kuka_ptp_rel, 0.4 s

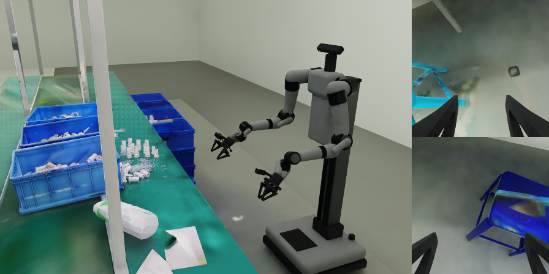R joints 7 15 0 -100 1 39 0, 589 -274 -22, 76 -11 -64, 2 -98 19, 90. L joints 6 21 -5 -99 -3 41 -4, 577 268 -40, 71 7 -70, -18 -94 -28, 48. Torso joints 646. Base. Camera 1396 1601 833, -35 -87 -34, -93 37 0

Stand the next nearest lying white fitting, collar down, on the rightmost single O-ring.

R: PTP_REL {A1 1.83, A2 0.26, A3 2.92, A4 -4.71, A5 -1.04, A6 -1.83, A7 -0.01}
R: GRIP(89.3)
L: PTP_REL {A1 -4.06, A2 17.85, A3 -9.35, A4 -9.05, A5 -6.23, A6 0.65, A7 -11.16}
L: GRIP(48.5)
